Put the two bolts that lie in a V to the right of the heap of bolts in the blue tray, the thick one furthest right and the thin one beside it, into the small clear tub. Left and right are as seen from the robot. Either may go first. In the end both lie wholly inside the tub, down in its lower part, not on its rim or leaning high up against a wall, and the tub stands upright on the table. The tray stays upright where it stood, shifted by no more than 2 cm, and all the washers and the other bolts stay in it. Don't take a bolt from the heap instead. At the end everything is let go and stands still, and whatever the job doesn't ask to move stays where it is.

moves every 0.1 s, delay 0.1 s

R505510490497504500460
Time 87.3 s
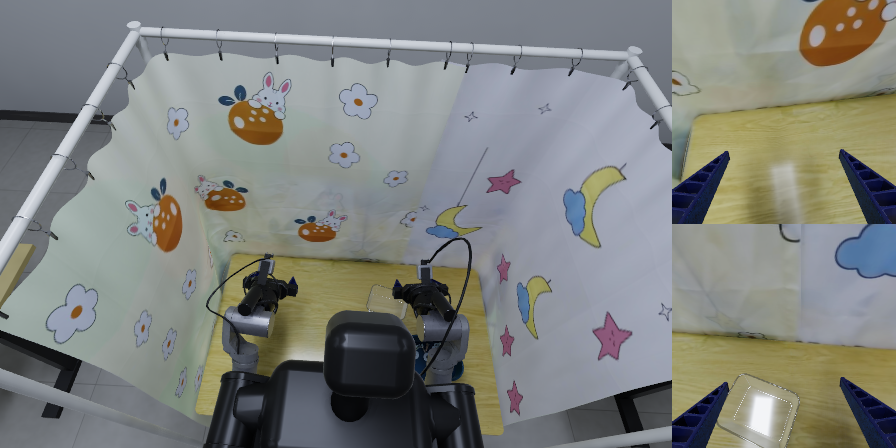C556 R569785392491557582600501510103e574782286 L459786394514557581599499483103e445783288

R509519480493507501460
R509525474491508501460e512500482
R510524474492508501460e518498481
R511525473492508500460
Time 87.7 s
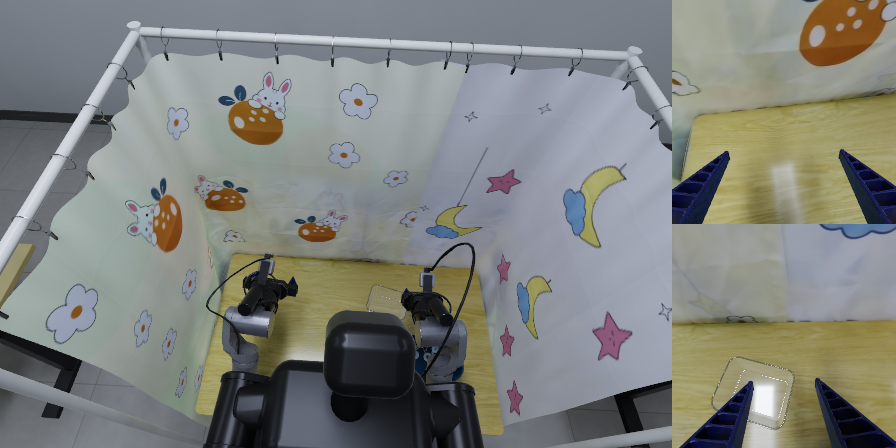C556 R573794382499565576600504498042e575782280 L459786394514557581599499483103e445783288

R507515483495505500474
R505515483494505500490e516497491
R508521478492507500500e521496488
R511525474491507500500
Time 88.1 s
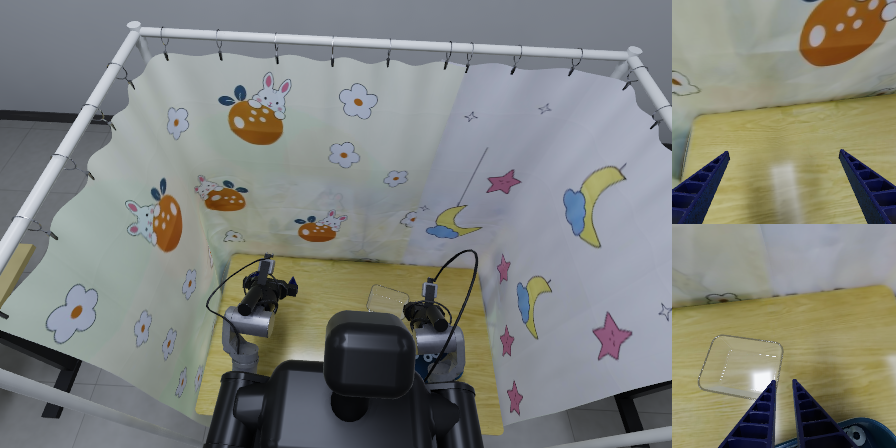C556 R576800375505571570599504488017e579781275 L459786394514557581599499483103e445783288

R507517482495505500500
R507517482495506500500e514496490
R508521478493508501500e519494490
R511525474491508500500
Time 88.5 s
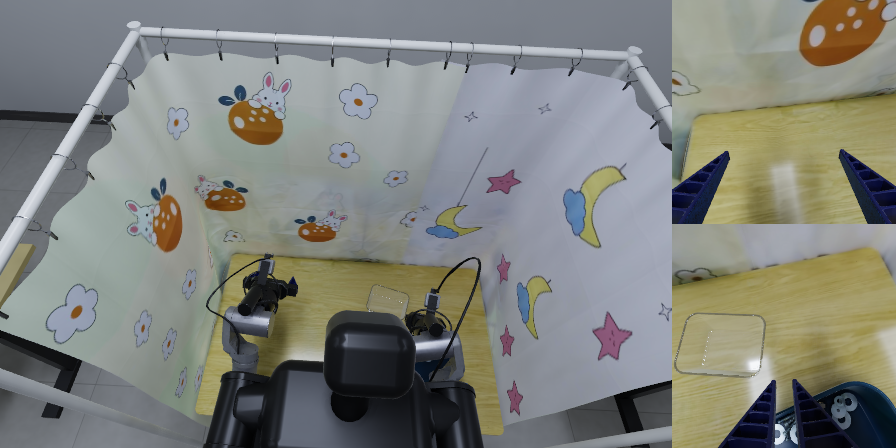C556 R579808367511577562597504478017e583780270 L459786394514557581599499483103e445783288

R507517482494505500500
R507519484494505501500e510496494
R509525481492507501500e513495494
R511528479491506500500
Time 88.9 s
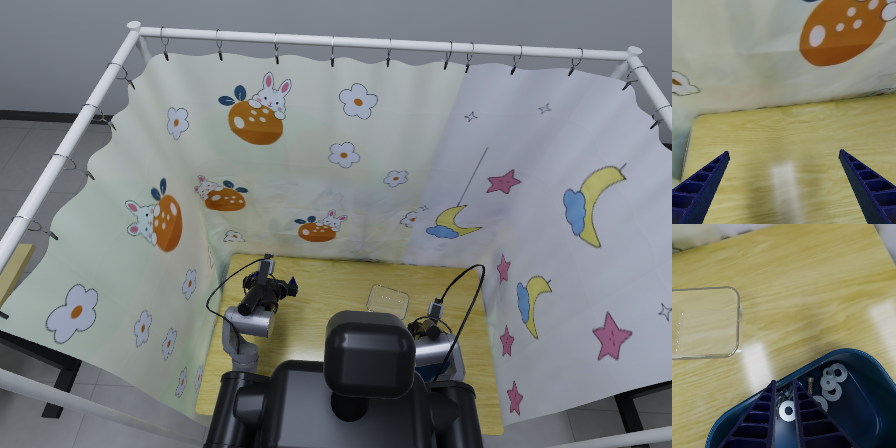C556 R583817359516583553595502468017e586779267 L459786394514557581599499483103e445783288

R507520485494504500500
R506518492496503501500
R505518497496502501500e509497501
R505518497496502501500e511497503
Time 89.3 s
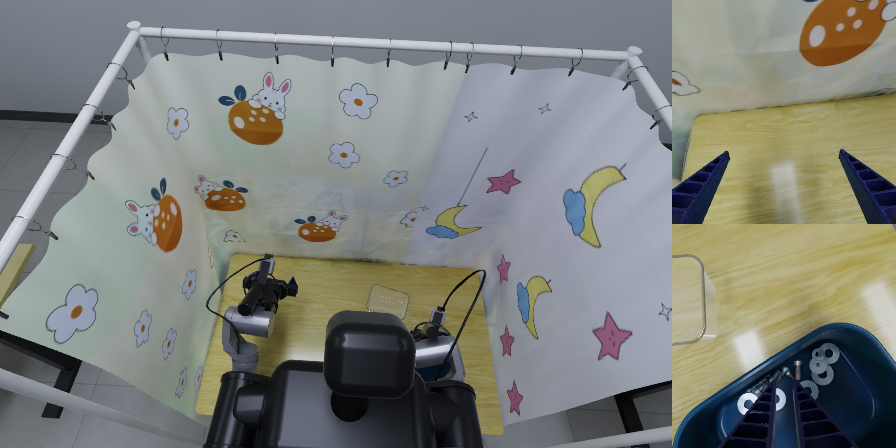C556 R586827353517588544593500462017e587778265 L459786394514557581599499483103e445783288

R504513500
R502511499498500501500
R502509498
R504507500499501500500
